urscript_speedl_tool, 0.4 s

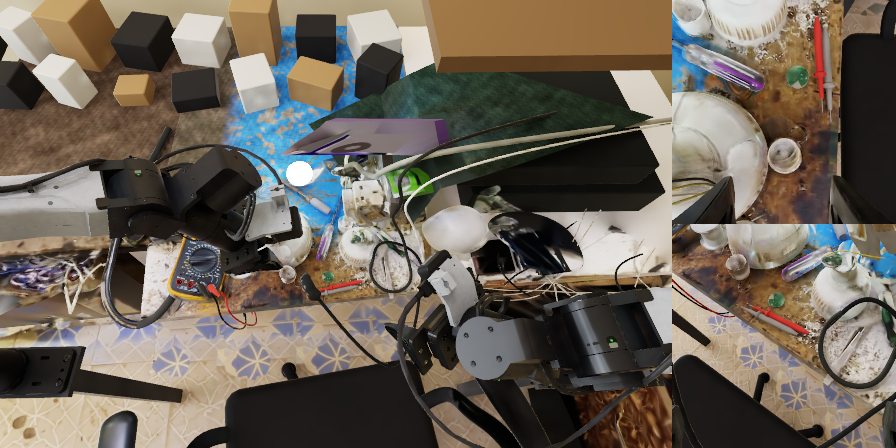R 116 534 147, -58 66 47, 70 12 70, 97. L -102 563 247, 51 86 6, 19 -5 -98, 47. Camera 678, 0 88 47, 100 0 0

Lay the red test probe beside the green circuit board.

speedl(in_tool([0.000, 0.000, 0.000, 0.00, 0.00, 0.00]), a=5) # right
rq_move(0) # right
speedl(in_tool([-0.084, 0.009, -0.104, 0.04, 0.25, 0.12]), a=5) # left
rq_move(1) # left
